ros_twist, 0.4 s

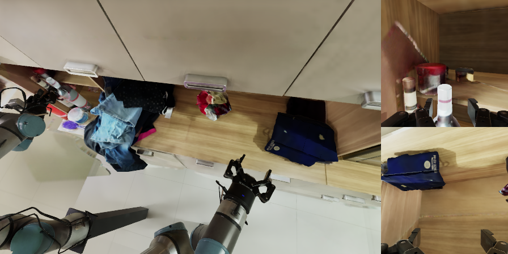R 438 -449 303, 87 -35 -35, 37 93 0, 87. L 598 562 292, 92 34 -18, 35 -94 0, 55. Camera 306 -318 876, 35 19 -92, 22 -97 -12

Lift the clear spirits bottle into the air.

right_twist: {linear: {x: 0.000, y: 0.000, z: 0.000}, angular: {x: 0.00, y: 0.00, z: 0.00}}
right_gripper: {position: 0.087}
left_twist: {linear: {x: 0.001, y: -0.002, z: 0.000}, angular: {x: 0.00, y: 0.00, z: -0.01}}
left_gripper: {position: 0.054}
